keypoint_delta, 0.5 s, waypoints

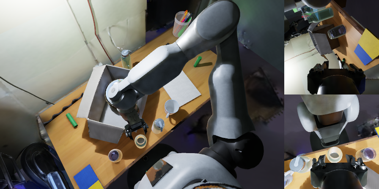R -14 753 92, 18 91 -37, -91 1 -41, 63. L -233 774 -236, -9 26 96, -38 88 -28, 33. Camera 963, 0 92 39, 100 0 0

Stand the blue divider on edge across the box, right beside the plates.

R500500500504500502495500498 L515593479490469510471469497
